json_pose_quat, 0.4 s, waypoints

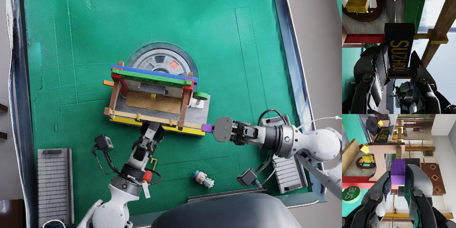R 320 -87 261, 28 96 0, -2 0 100, 18. L 354 57 221, 85 -52 2, -1 3 100, 27. Camera 216 33 1147, 17 -2 -98, -13 -99 0
{"right": {"position": [0.320, -0.087, 0.261], "rotation": [0.108, 0.096, 0.700, 0.700], "gripper": 0.018}, "left": {"position": [0.354, 0.057, 0.221], "rotation": [0.628, 0.606, 0.348, 0.342], "gripper": 0.027}}

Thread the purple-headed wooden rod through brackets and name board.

{"right": {"position": [0.320, -0.086, 0.260], "rotation": [0.108, 0.096, 0.699, 0.700], "gripper": 0.000}, "left": {"rotation": [0.628, 0.606, 0.348, 0.341], "gripper": 0.044}}
